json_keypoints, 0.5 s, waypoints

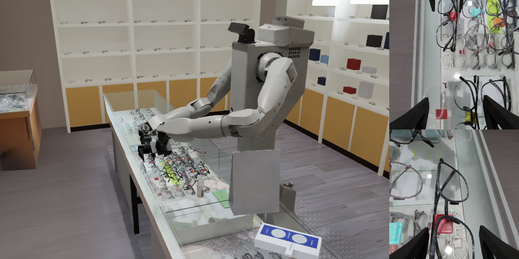R 629 -122 14, 5 82 -57, 100 -4 2, 54. L 610 62 114, 0 -54 -84, -100 0 0, 57. Camera 990 1709 877, -31 -89 -34, -94 33 0
{"right": {"points": [623.8, -220.6, 82.7, 592.3, -120.6, 13.6, 666.1, -123.9, 14.7]}, "left": {"points": [609.3, 127.4, 214.4, 571.3, 62.2, 113.5, 648.0, 62.3, 113.7]}}

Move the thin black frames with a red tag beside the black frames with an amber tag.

{"right": {"points": [624.7, -220.3, 96.8, 592.5, -120.5, 27.8, 665.8, -123.4, 28.4]}, "left": {"points": [598.9, 146.2, 209.2, 552.8, 88.7, 106.9, 629.5, 80.9, 105.8]}}
